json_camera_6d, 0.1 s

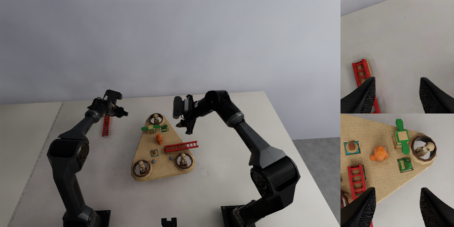R 39 25 747, -49 34 80, 6 -91 42, 50. L -297 -13 967, -2 8 100, 96 27 0, 50. Camera 887, -3 -62 -79
{"right": {"position": [0.039, 0.025, 0.747], "rotation": [-0.867, -0.255, -0.428, 0.059, -0.906, 0.419], "gripper": 0.050}, "left": {"position": [-0.297, -0.013, 0.967], "rotation": [0.269, -0.959, 0.085, 0.963, 0.270, 0.001], "gripper": 0.050}}

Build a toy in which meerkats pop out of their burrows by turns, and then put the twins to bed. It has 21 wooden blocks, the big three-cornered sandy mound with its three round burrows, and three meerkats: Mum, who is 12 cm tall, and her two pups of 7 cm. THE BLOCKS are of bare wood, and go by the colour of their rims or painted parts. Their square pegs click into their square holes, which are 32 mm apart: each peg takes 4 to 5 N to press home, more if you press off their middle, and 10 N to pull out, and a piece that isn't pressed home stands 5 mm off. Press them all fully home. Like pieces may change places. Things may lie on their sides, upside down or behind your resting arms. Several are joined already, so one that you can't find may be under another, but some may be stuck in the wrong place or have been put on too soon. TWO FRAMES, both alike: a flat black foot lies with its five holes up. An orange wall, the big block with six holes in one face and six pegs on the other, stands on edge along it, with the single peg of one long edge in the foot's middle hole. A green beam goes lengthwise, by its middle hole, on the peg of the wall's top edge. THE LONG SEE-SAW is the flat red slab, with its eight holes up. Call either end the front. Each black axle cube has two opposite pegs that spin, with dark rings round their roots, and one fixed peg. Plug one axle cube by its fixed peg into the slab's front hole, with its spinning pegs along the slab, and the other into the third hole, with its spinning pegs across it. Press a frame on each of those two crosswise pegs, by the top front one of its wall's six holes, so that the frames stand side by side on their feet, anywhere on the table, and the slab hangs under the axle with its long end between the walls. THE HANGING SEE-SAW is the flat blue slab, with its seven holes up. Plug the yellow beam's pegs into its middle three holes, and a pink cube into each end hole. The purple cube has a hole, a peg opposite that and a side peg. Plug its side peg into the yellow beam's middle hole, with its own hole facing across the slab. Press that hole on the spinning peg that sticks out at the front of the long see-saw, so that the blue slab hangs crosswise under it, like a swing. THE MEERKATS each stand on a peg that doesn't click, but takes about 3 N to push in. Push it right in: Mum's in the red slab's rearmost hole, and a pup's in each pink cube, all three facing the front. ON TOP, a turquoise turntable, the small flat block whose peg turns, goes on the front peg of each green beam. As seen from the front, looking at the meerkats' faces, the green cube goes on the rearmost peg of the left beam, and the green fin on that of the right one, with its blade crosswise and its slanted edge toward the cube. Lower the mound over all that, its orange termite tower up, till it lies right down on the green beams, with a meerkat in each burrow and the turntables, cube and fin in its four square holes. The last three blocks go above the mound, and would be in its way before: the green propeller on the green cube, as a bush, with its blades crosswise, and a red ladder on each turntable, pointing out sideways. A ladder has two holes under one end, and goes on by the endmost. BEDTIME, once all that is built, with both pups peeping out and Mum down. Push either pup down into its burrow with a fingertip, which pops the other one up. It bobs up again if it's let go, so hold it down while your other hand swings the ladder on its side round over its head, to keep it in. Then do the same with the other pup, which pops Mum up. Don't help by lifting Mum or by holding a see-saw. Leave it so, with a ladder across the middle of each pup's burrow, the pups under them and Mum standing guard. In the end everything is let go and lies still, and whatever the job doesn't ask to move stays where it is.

{"right": {"position": [0.039, 0.025, 0.747], "rotation": [-0.867, -0.255, -0.428, 0.059, -0.906, 0.420], "gripper": 0.049}, "left": {"position": [-0.326, -0.012, 0.992], "rotation": [0.127, -0.985, 0.119, 0.992, 0.128, 0.005], "gripper": 0.049}}
